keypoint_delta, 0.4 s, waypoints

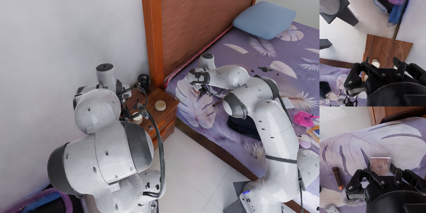R 281 1030 954, 0 100 10, -55 -8 83, 75. L -220 844 594, 0 100 0, -86 0 51, 89. Camera 1053, 0 79 62, 100 0 0

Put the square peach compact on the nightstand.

R502495498475496537527504460 L500500500500500500500500500
